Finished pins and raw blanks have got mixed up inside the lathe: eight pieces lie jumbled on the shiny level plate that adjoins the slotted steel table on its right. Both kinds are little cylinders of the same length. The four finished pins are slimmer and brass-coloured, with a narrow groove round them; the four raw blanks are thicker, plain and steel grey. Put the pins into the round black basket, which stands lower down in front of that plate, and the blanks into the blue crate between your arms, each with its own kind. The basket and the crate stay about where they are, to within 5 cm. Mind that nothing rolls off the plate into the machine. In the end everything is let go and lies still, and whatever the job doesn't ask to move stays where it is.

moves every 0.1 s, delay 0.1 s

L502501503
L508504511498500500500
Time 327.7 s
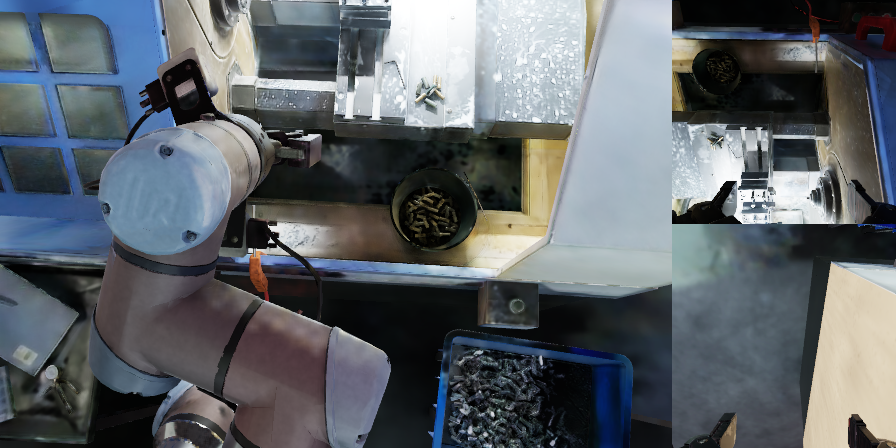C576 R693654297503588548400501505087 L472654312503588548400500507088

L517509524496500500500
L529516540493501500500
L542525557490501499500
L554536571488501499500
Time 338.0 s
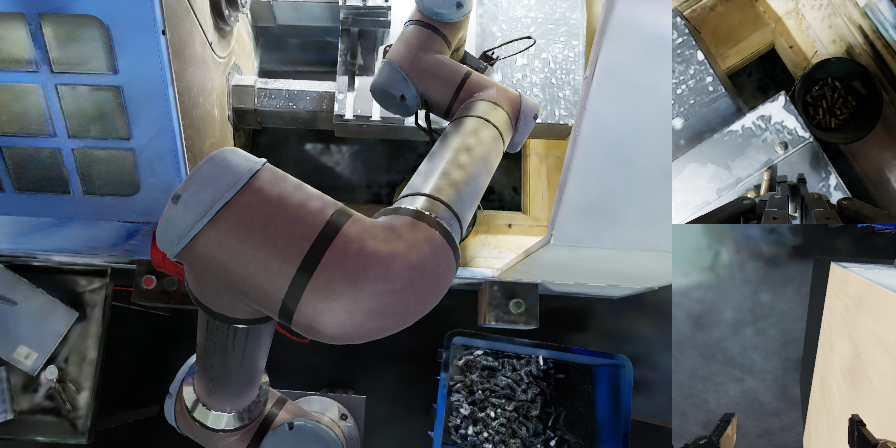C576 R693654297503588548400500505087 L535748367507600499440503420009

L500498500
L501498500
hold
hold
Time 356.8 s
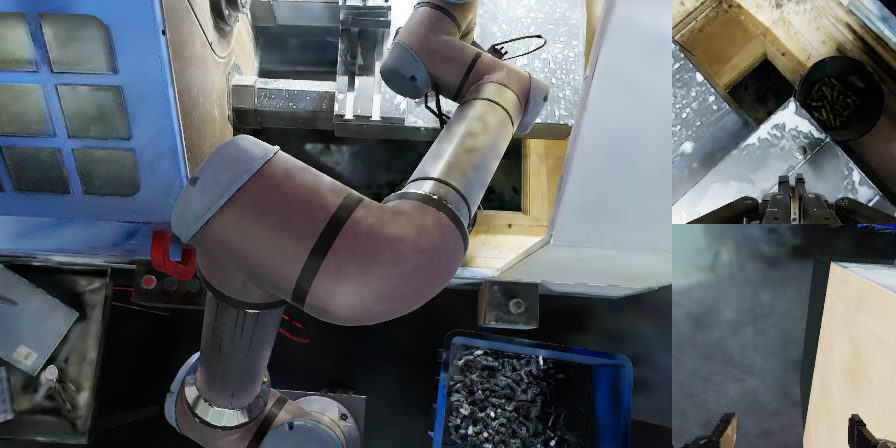C576 R693654297503588548400500505087 L540748371509600496427503431007

hold
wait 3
L500500490500499501493
L501499467500497502493
L499498435501495504493
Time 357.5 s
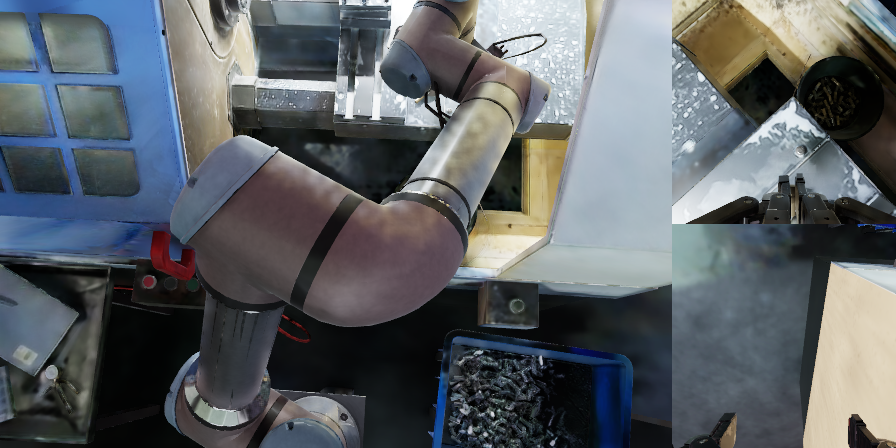C576 R693654297503588548400500505087 L539747370509600496428503431007

L494498404502493506493
L486500384503492507493
L480503382503492507493
L479505401503493506493
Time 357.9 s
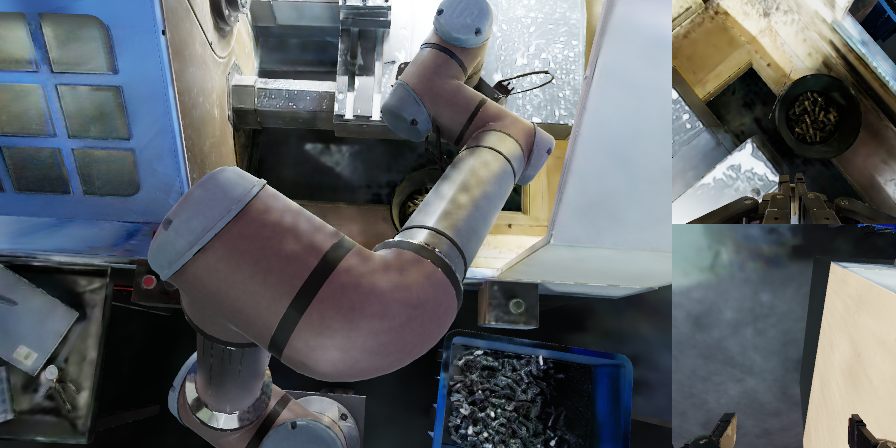C576 R693654297503588548400500505087 L539747351504600498431501428007

L483505431502495504493
L488504458502497503493
L493503478
L496502489
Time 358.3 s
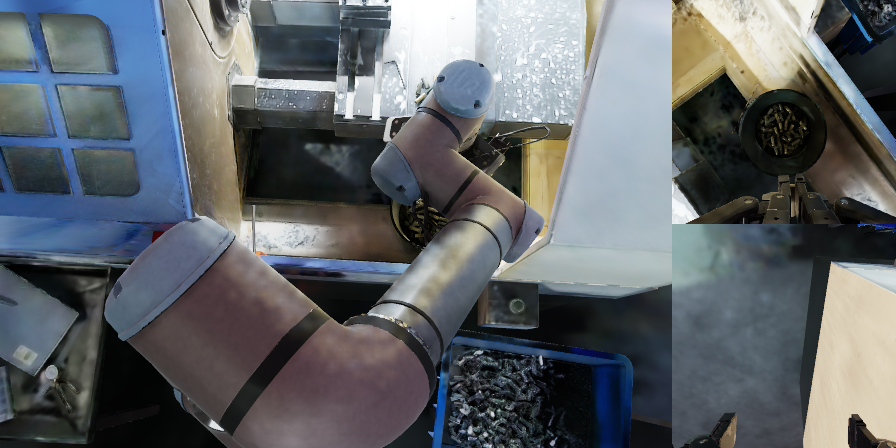C576 R693654297503588548400500505087 L535747331500600500435500424007

L498501495
L499501497
hold
hold
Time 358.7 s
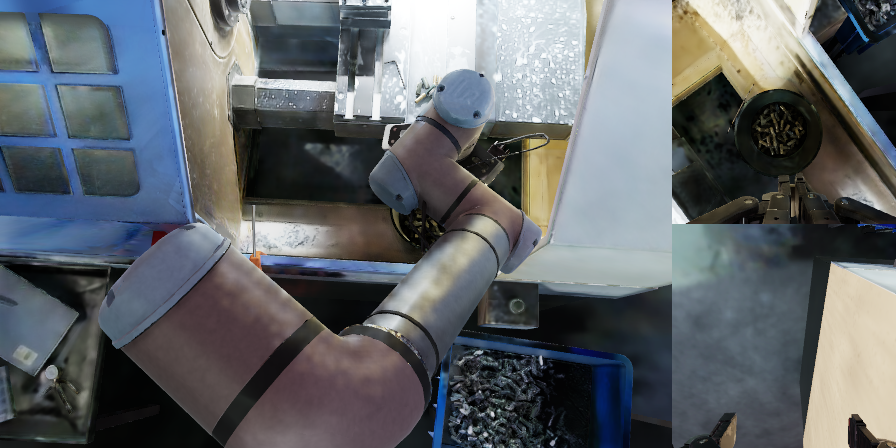C576 R693654297503588548400500505087 L534748330500600500435500424007

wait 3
L502505502500499500493
L505521506500497500493
L510544511499493500493
L514572516499488500493
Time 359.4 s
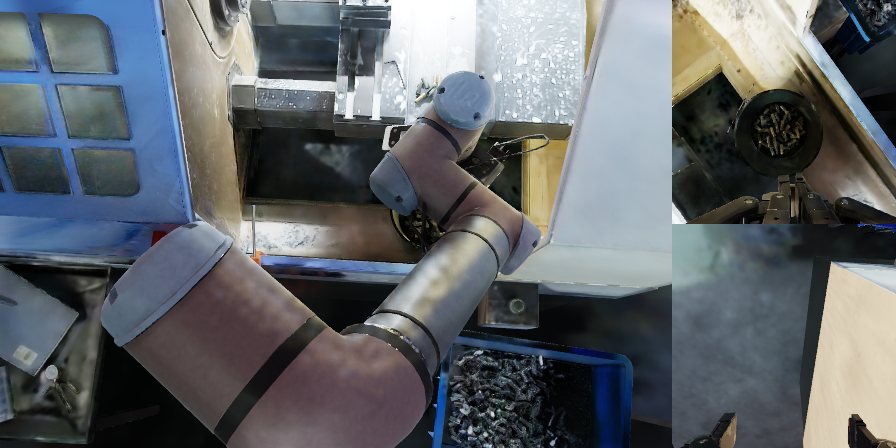C576 R693654297503588548400500505087 L534749330500600501435500424007

L516599517500484500493
L514621515500480500493
L510599510500484500493
L505609504500483500493
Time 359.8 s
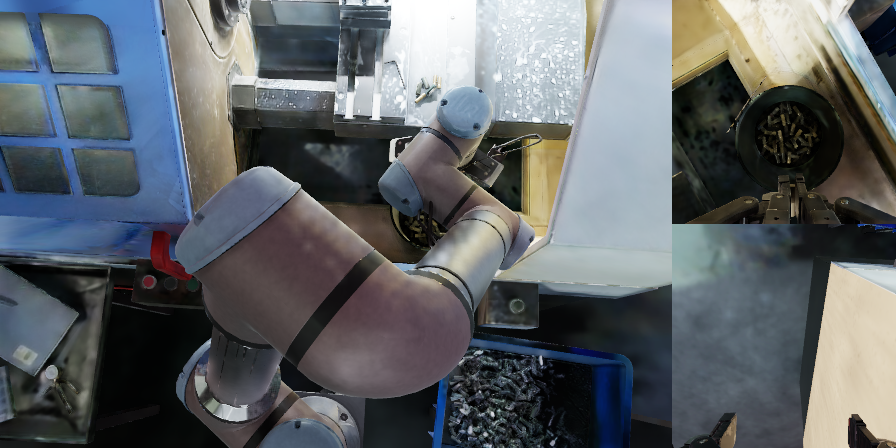C576 R693654297503588548400500505087 L538774334500600500447500415007

L500614498500482500493
L495621491500481500493
L490620486500481500493
L487606483500483500493
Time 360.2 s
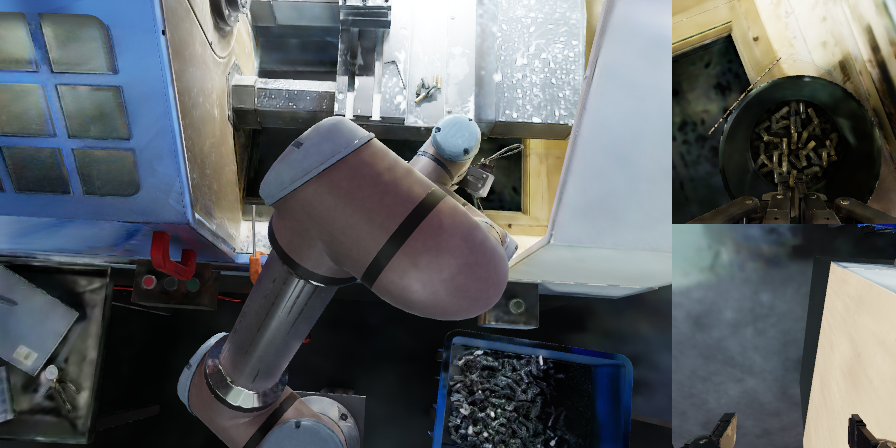C576 R693654297503588548400500505087 L539797334500600500458500409007

L488582484500487500493
L491554488500491500493
L494532492500495500493
L497517496
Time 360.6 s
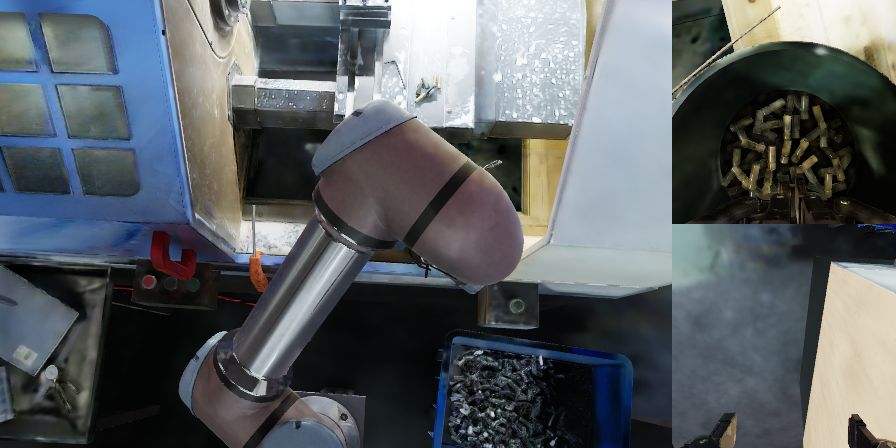C576 R693654297503588548400500505087 L536819330500600500470500405007

L498509498
L499504499
L500502500
hold
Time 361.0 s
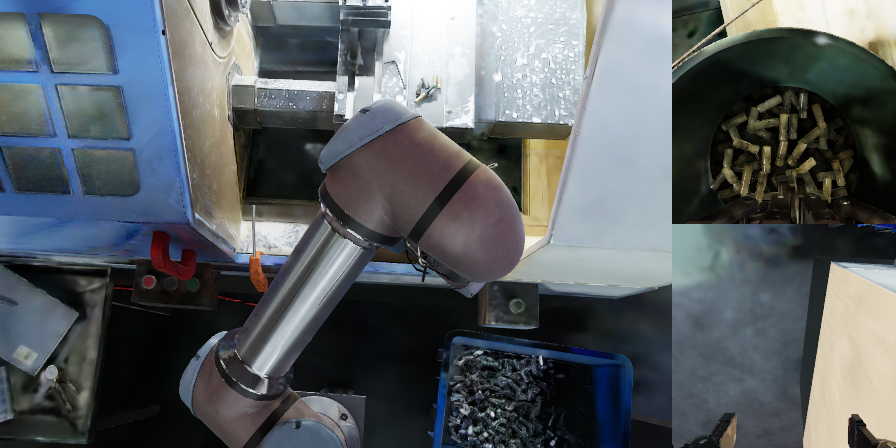C576 R693654297503588548400500505087 L535821330500600500470500404007

hold
hold
hold
L500499500500500500533
L500499500500500500533
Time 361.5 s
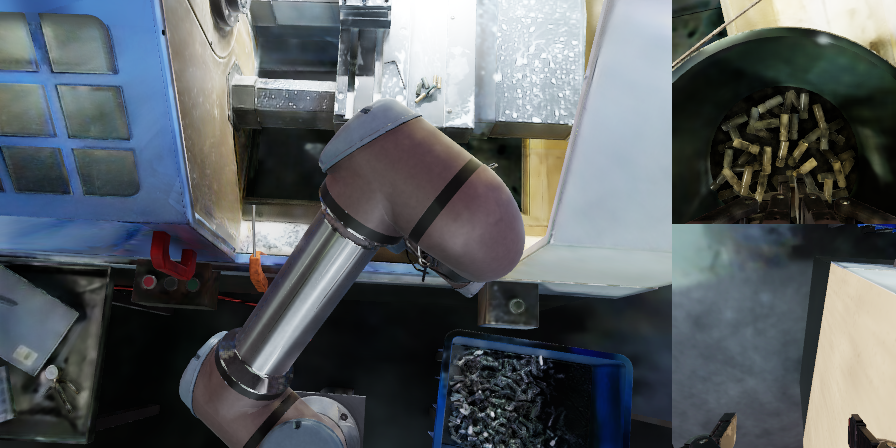C576 R693654297503588548400500505087 L535821330500600500471500404007

L500497500500500500533
L500494500500500500533
L500494500500500500522
L500494500500500500506
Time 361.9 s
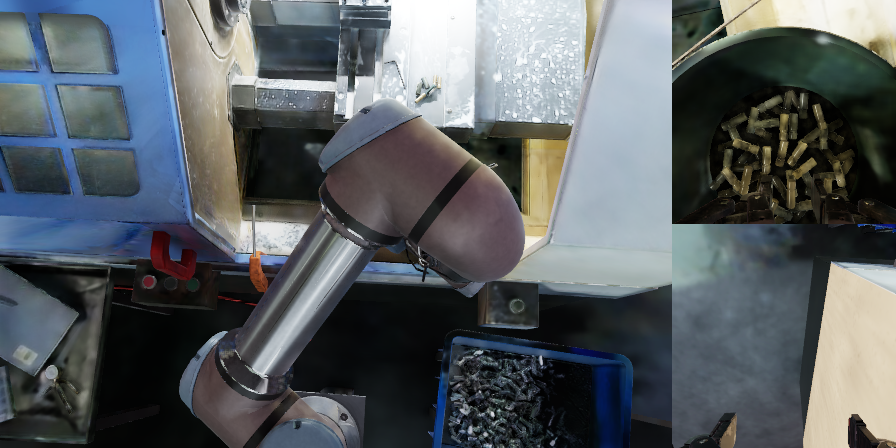C576 R693654297503588548400500505087 L535821330500600500471500404039

L500496500
L500498500
hold
hold
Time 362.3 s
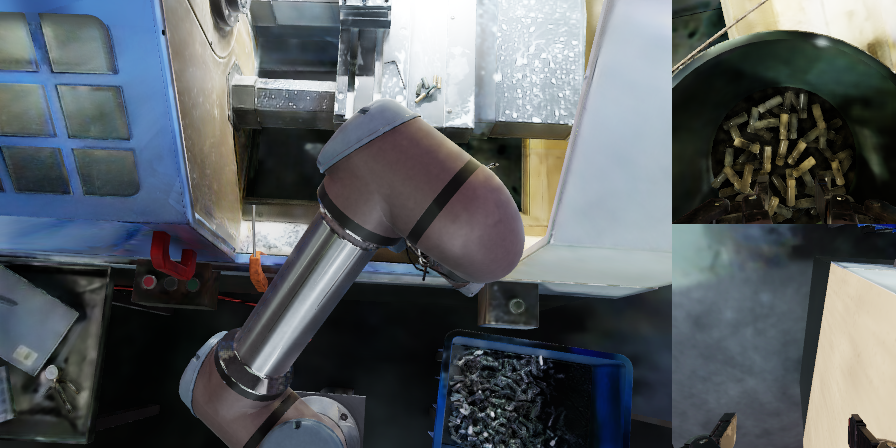C576 R693654297503588548400500505087 L535820330500600500471500404040

hold
L501493501
L504478505
L508456510
L511429514
L511403515
L509382513
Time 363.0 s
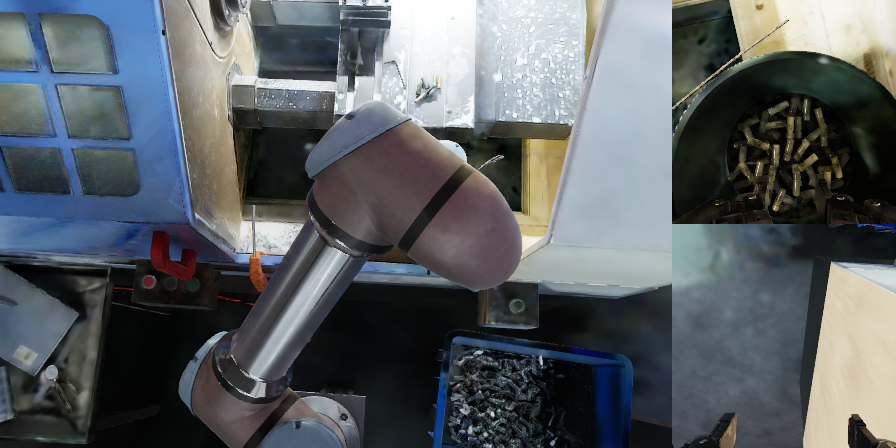C576 R693654297503588548400500505087 L538808332500600500471500404040

L503367507
L500394503
L494392497500499500500
L489394491
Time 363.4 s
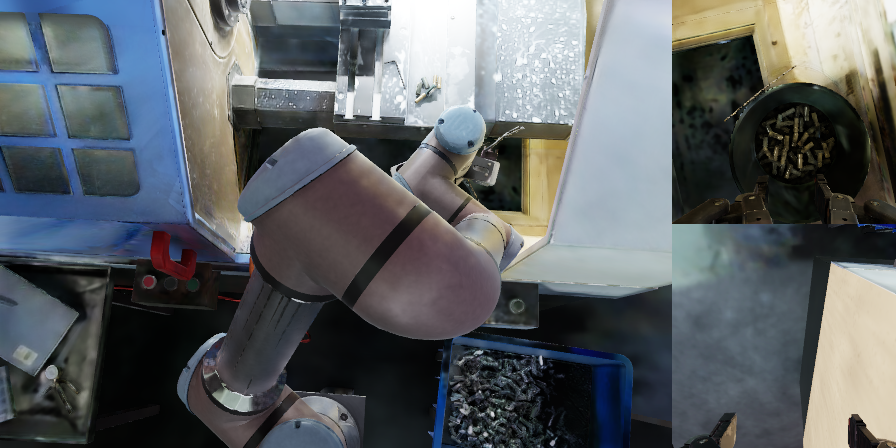C576 R693654297503588548400500505087 L539779334500600500471500404040

L486395486
L484404483
L485425485
L489451489
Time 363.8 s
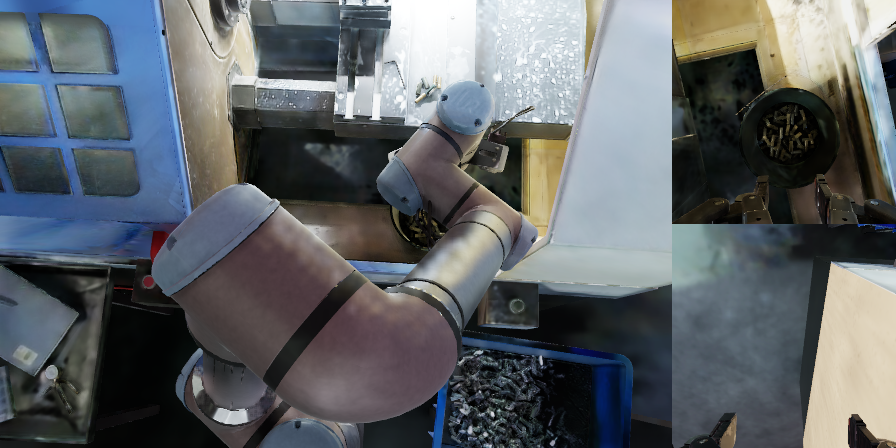C576 R693654297503588548400500505087 L536755331500600500471500404040

L493472493
L496486496
L498494498
L498497499
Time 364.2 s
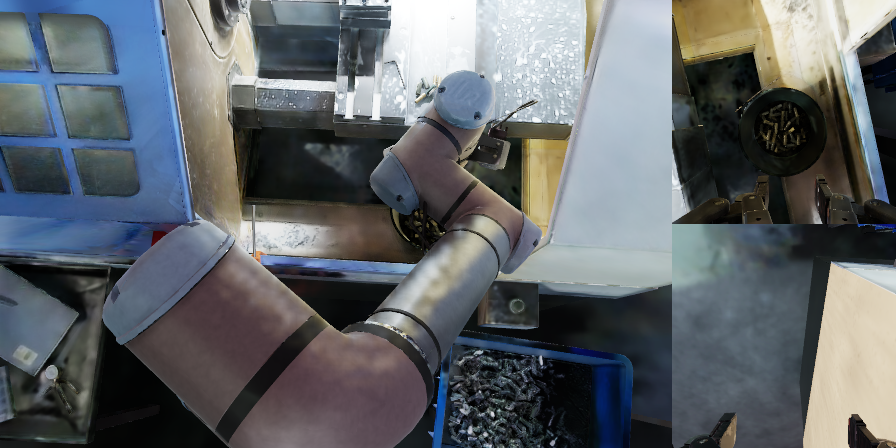C576 R693654297503588548400500505087 L534748330500600500471500404040

hold
hold
hold
hold
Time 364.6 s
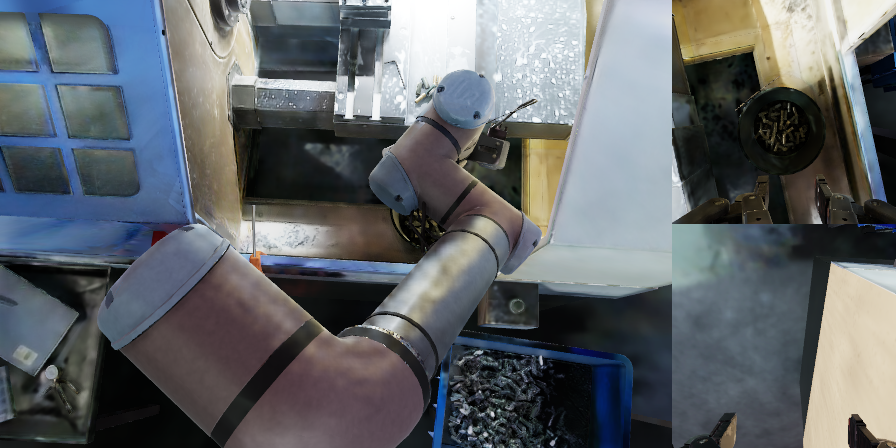C576 R693654297503588548400500505087 L534747330500600500471500404040

hold
L503501507500499499500
L509499524499497498500
L516497550499494497500
L522495578499491495500
L523496600499488494500
L519499615499487493500
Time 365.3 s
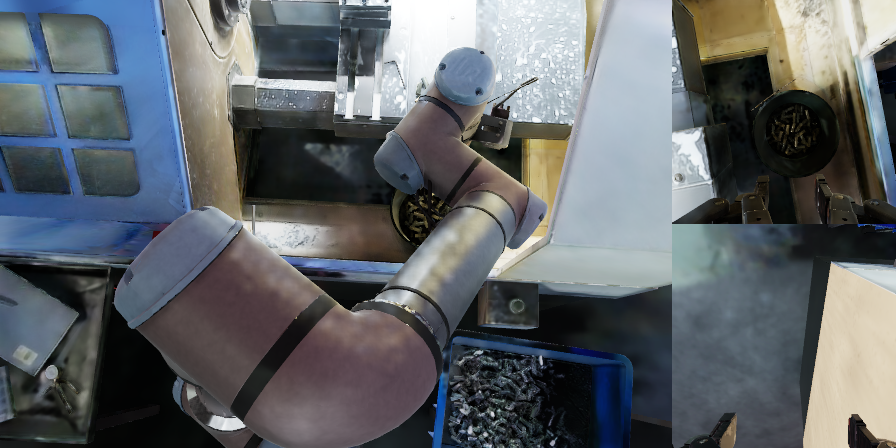C576 R693654297503588548400500505087 L538747342503600499477500403040

L513502618499486493500
L507504608499487493500
L502505585499490495500
L500504557499493496500
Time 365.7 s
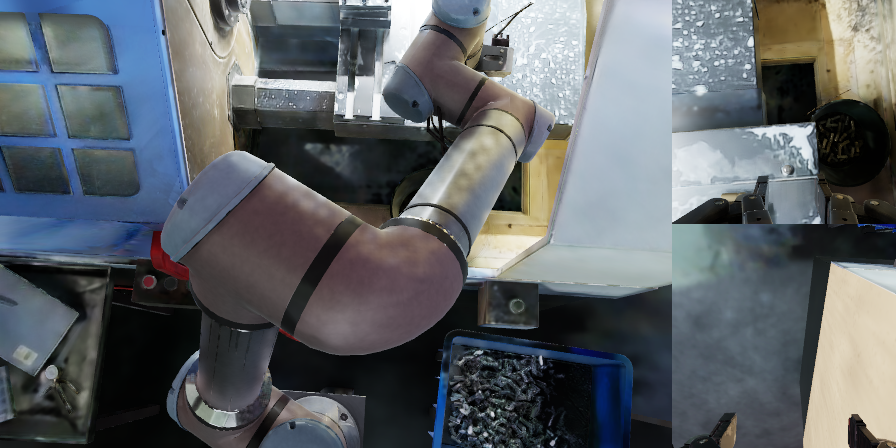C576 R693654297503588548400500505087 L541747369508600499488500401040

L499503534499496498500
L499502518
L500501509
L500501504
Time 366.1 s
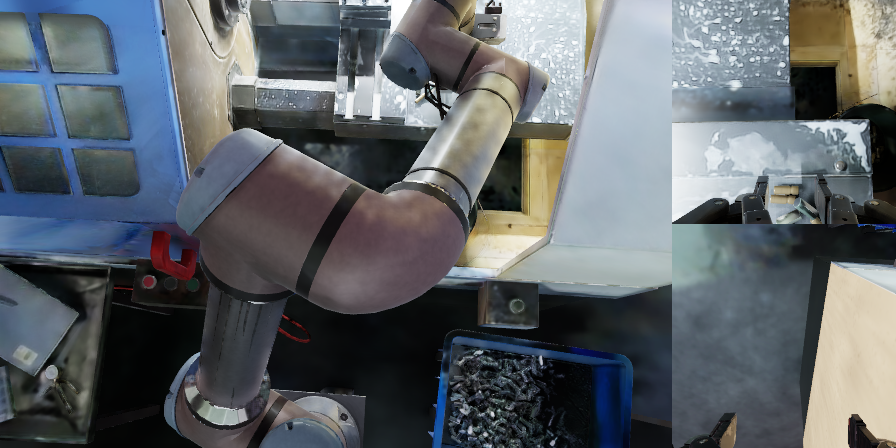C576 R693654297503588548400500505087 L540748377510599499491500400040

L501500502
hold
hold
hold
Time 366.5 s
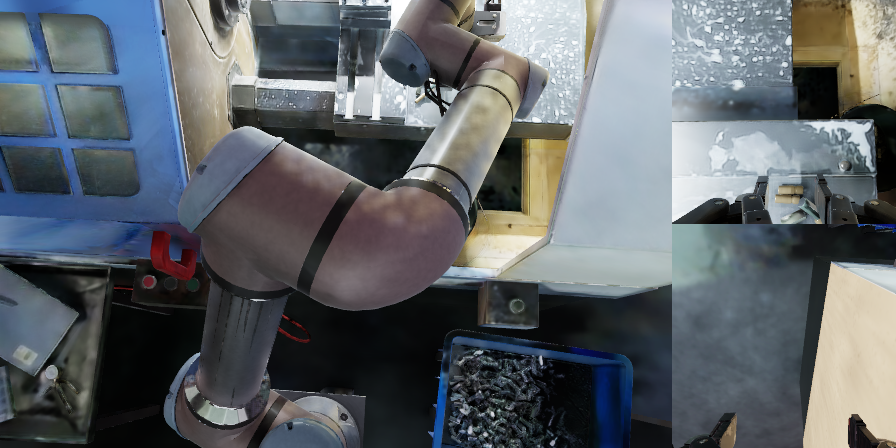C576 R693654297503588548400500505087 L540748378510599499491500400040

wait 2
L500503499501500501491
L500505499501500503491
L499507499501500504491
L499509500501500506490
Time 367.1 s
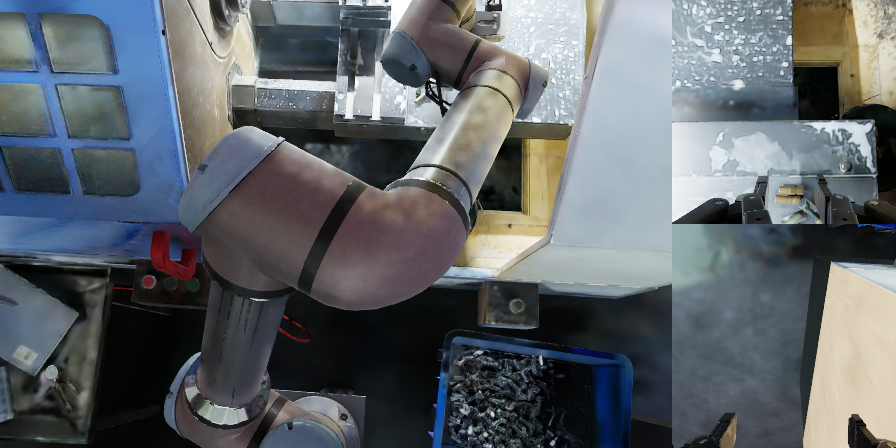C576 R693654297503588548400500505087 L540748378509600499491500400033

L499511500500500505500
L499512499500500503500
L500512500
L501512500
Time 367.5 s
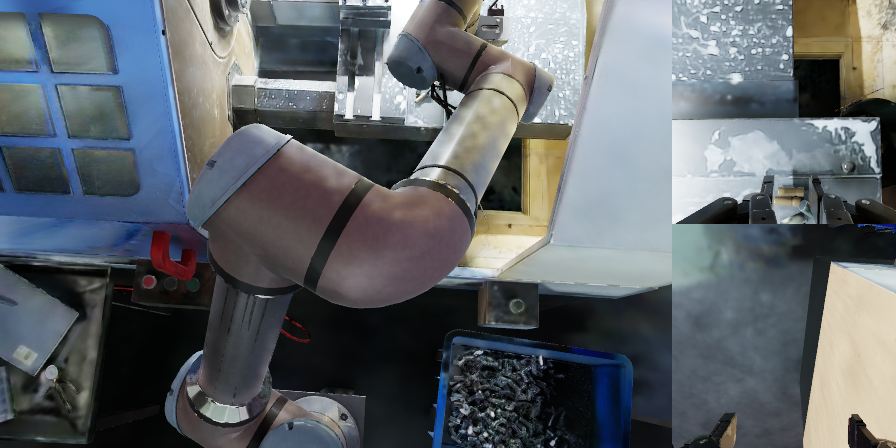C576 R693654297503588548400500505087 L540750378506600499491500400031

L501512500
L500512499
L500510499
L500508499
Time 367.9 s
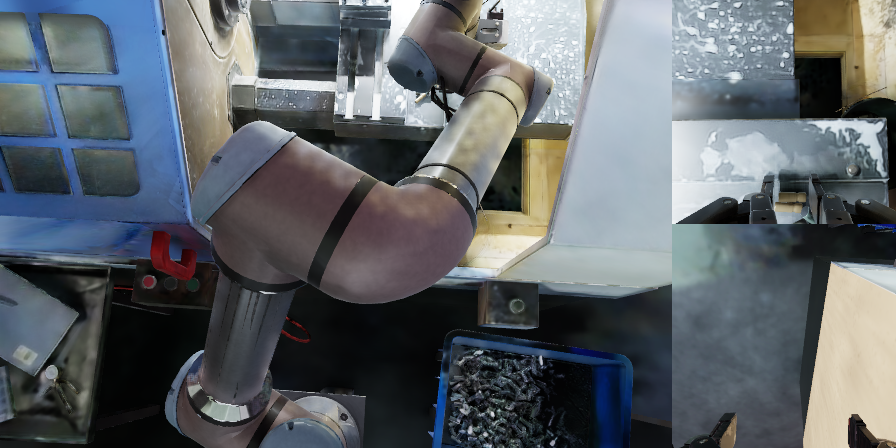C576 R693654297503588548400500505087 L540753378506600500491500400031

L500506500
L500504500
L500503500
hold
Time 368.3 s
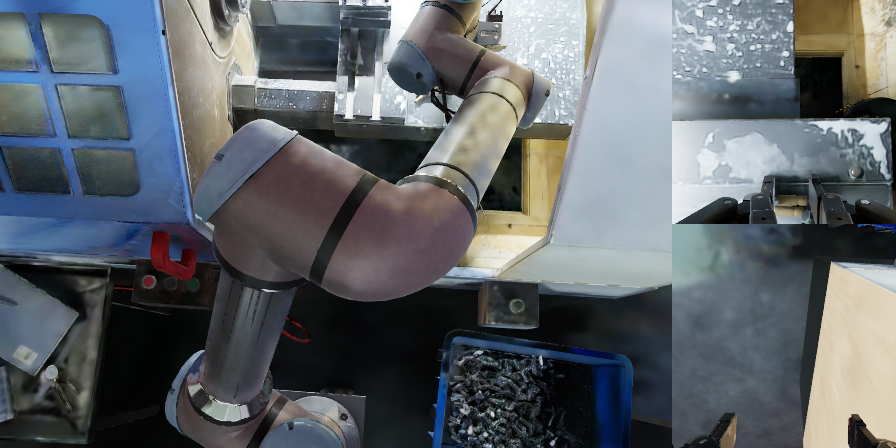C576 R693654297503588548400500505087 L540754378505600500491500400031

L500501500500500501470
L500501500500500501470
L500501499500500500470
hold
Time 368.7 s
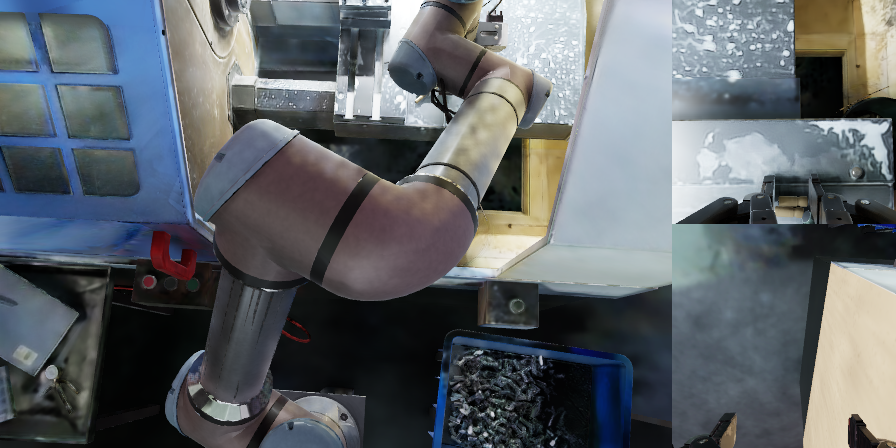C576 R693654297503588548400500505087 L541754378505600500491500400023

L500501499499500500477
L500501499499500500477
L499497499499500500477
L499493499
L499489499
L499485500
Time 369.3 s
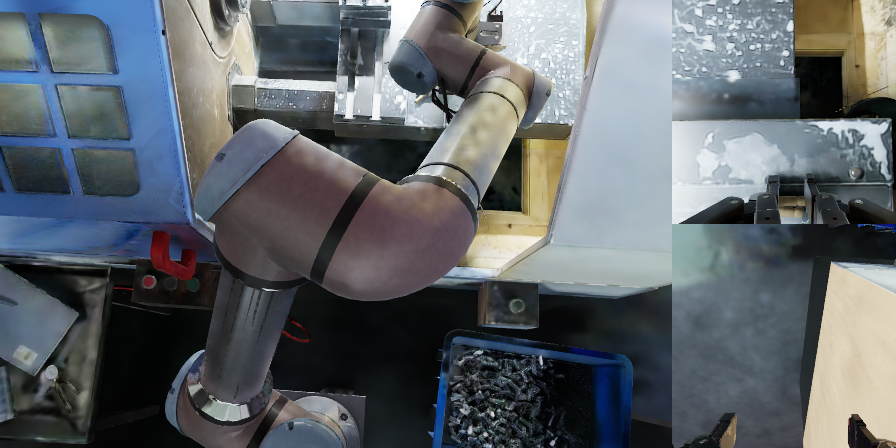C576 R693654297503588548400500505087 L540754378505600499491499400023

L499480500500500497490
L500476501500500494490
L500480501500500494490
L500484501500500495490
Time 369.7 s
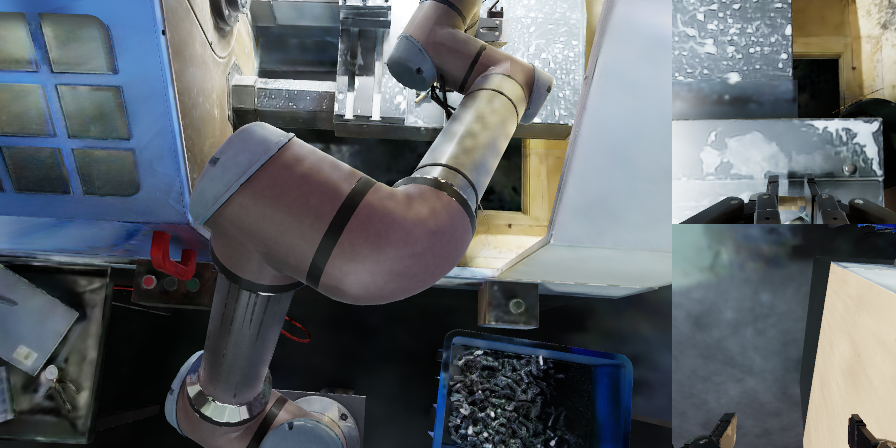C576 R693654297503588548400500505087 L540750378507600499491499400023

L500490501501500497490
L500493500
L500495500
L499496500
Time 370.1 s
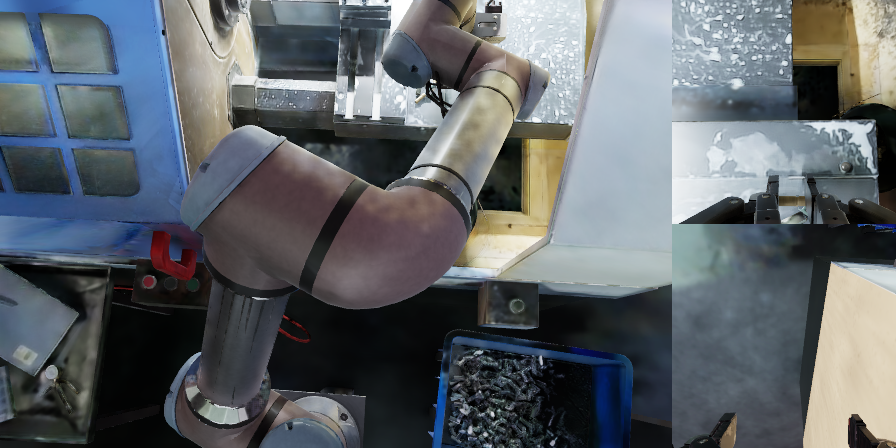C576 R693654297503588548400500505087 L540749378510600499491500400023

L499497500
L499498501
hold
hold
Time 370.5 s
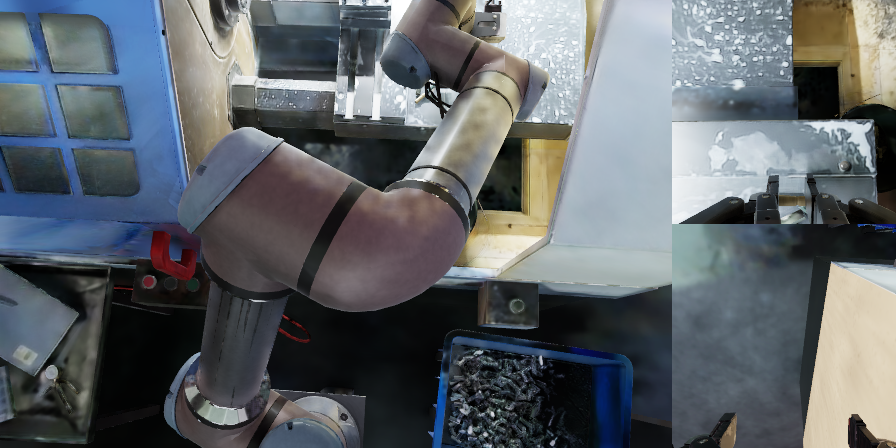C576 R693654297503588548400500505087 L540748378510599500491500400023

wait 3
L501500495500503500490
L502499480500510501490
L502497458501520502490
L501496433502532504490
L498496412503542505490
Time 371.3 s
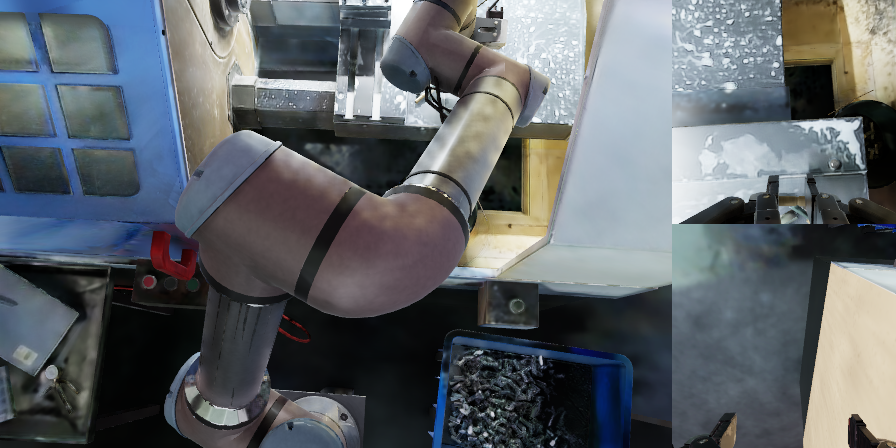C576 R693654297503588548400500505087 L540747374509600499484501401023

L492498398503549506490
L486501391503552506490
L480503394503551506490
L478505405502546505490
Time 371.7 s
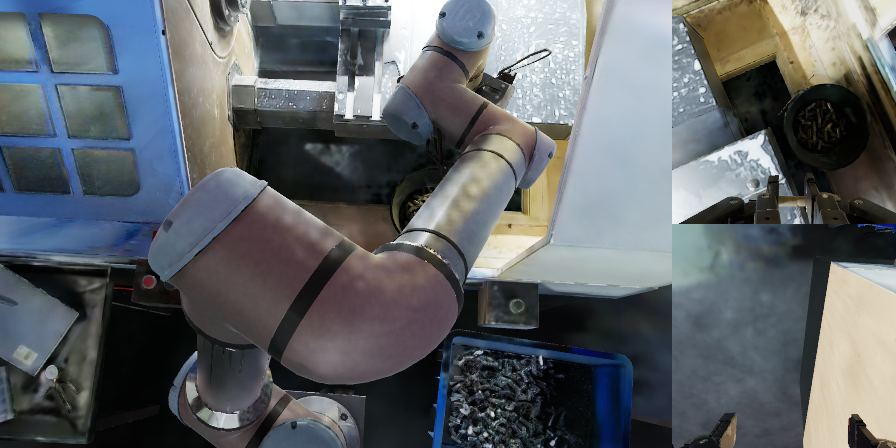C576 R693654297503588548400500505087 L539747348504600499444501417023

L480505427502536504490
L485504451501524503490
L491503471501514502490
L495502485500507501490
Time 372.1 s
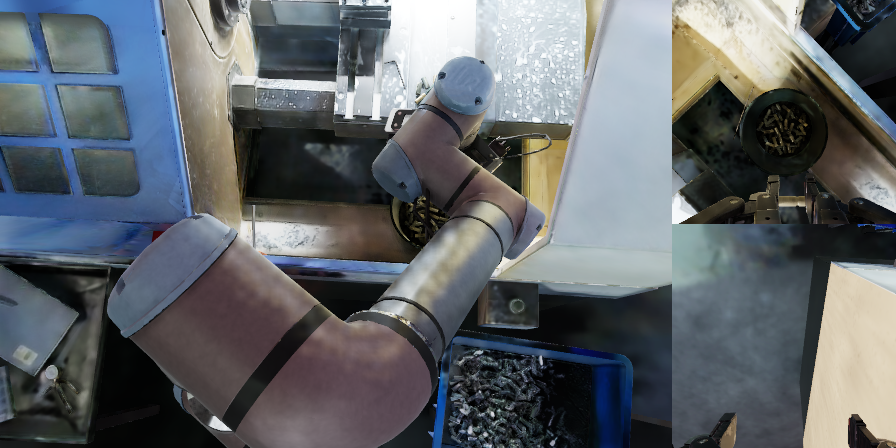C576 R693654297503588548400500505087 L535747332500600500423500436023

L497501492500504501490
L499501496
L499501498
L499501498
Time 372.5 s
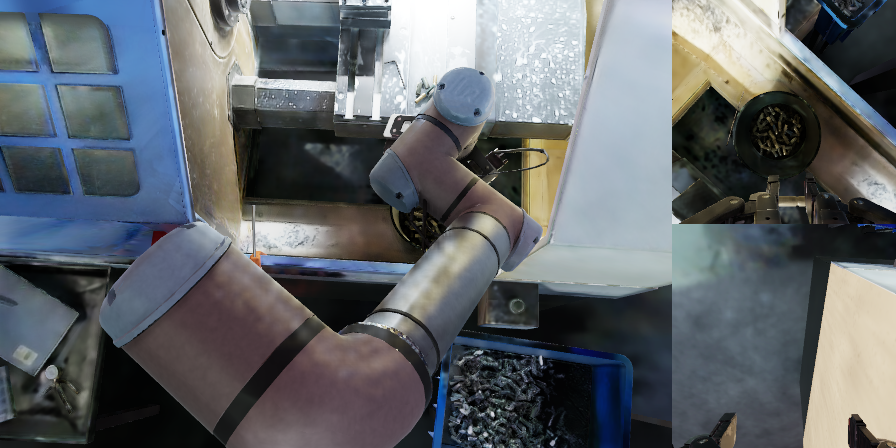C576 R693654297503588548400500505087 L534748330500600500421500439023

hold
hold
hold
hold
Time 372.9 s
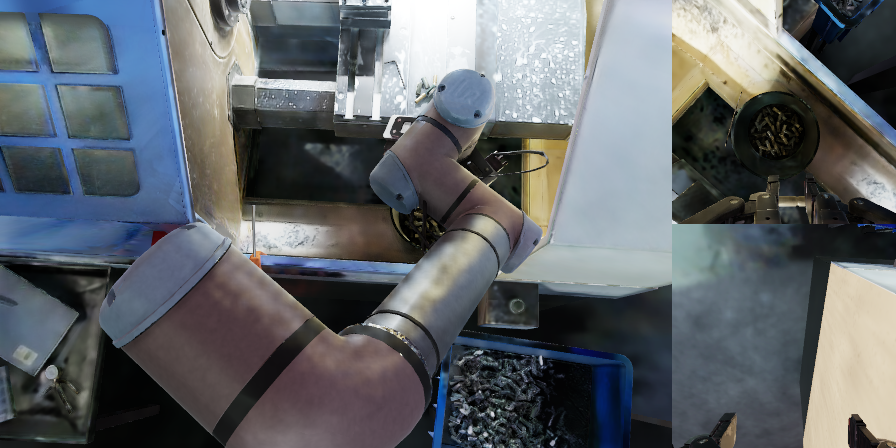C576 R693654297503588548400500505087 L534748329499600500421499439023

L502505502500501500490
L506518504500506499490
L512539507500514499490
L517565509500523500490
L520589509500531500490
L520610506500538500490
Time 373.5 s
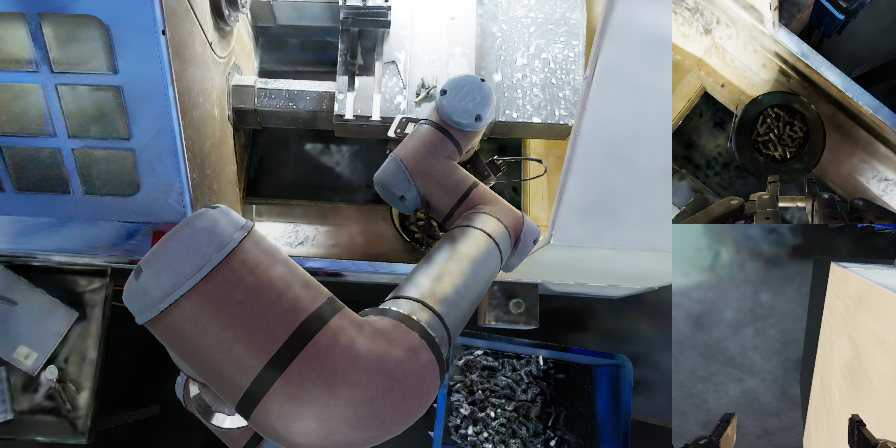C576 R693654297503588548400500505087 L536756331500600500415500447023

L517625501500543500490
L512600498500535500490
L507604492500536500490
L502605486500537500490
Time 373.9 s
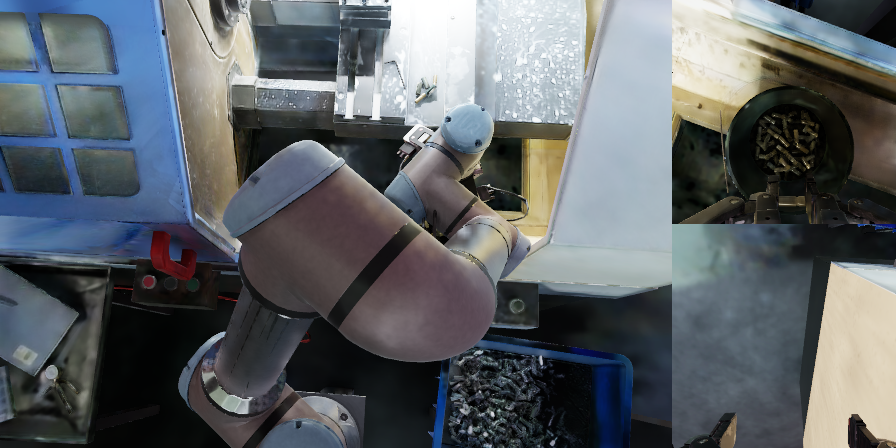C576 R693654297503588548400500505087 L541785332500600500402500480023

L497609480500539500490
L493606476500538500490
L490592476500534500490
L491570480500526500490
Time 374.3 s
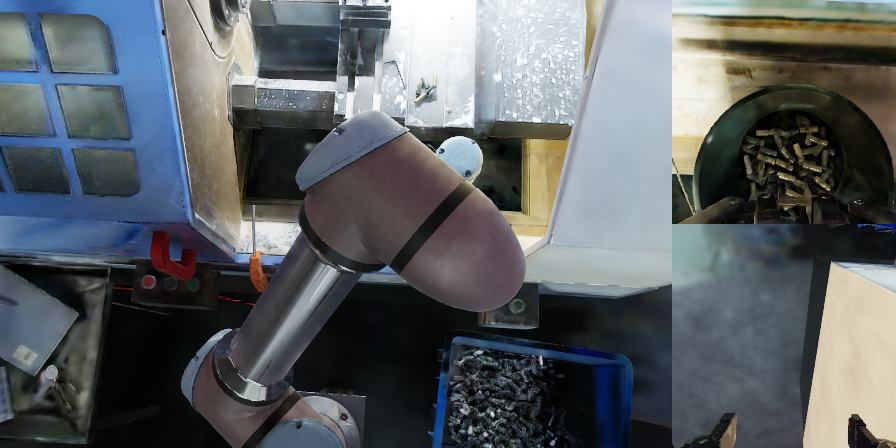C576 R693654297503588548400500505087 L541807328500600500400500507023

L493546486500517500490
L495527491500510500490
L497515495500505500490
L498508497
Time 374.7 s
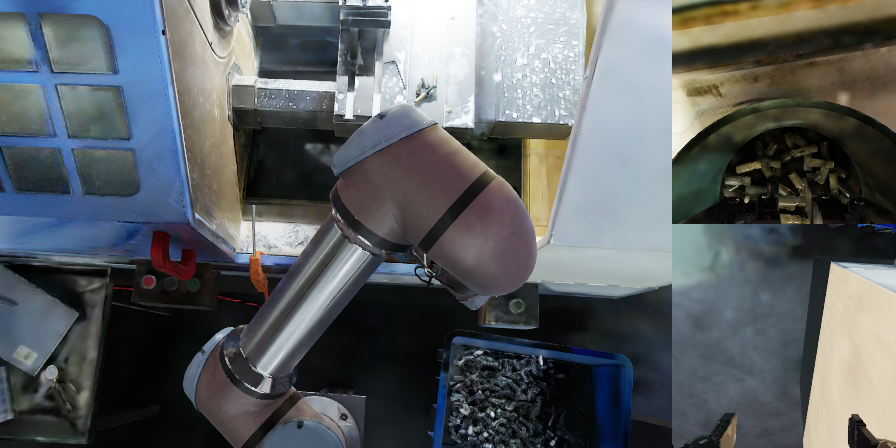C576 R693654297503588548400500505087 L539820324500600500403500525023

L499504499
L500503499
hold
hold
